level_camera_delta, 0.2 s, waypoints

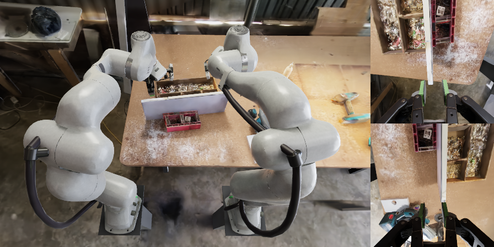R 210 919 691, 0 100 1, -14 -1 99, 35. L -149 929 664, 1 100 1, 14 0 -99, 34. Camera 1229, 1 89 46, 100 -2 0

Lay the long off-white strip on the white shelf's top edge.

R500500500500500500499 L500498501500500500500
